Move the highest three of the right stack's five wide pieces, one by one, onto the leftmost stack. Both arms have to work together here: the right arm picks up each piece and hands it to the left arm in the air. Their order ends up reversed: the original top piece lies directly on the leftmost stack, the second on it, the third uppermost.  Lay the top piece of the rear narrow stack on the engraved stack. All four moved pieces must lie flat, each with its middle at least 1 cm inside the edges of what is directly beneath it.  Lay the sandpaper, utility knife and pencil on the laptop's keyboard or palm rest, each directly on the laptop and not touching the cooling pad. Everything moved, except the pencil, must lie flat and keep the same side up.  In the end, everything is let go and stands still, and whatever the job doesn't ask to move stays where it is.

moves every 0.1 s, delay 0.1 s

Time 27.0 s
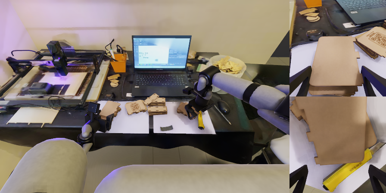C546 R564651358500600499586500551089e586563295 L451644358531533589595500467071e435600232

L497501500
L497501500
L498501500
hold
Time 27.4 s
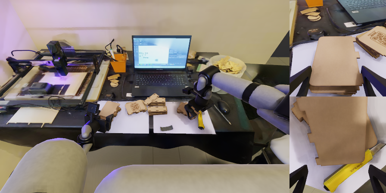C546 R563651359500600499586501551089e585563295 L450644358530533589595500468071e435600232

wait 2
R500503502501497499500 L499504500
R500505503501495499500 L499506500
R499504502500496499500 L501505500
R498504502500496499500 L502503501
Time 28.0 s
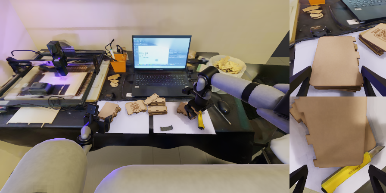C546 R564652359500600500585500553089e585562296 L448646357529534590595501469071e435601232

R498504504501493499500 L502505501
R498505503501494499500 L503506500
R500504502501496499500 L504503501
R500504501 L504501502
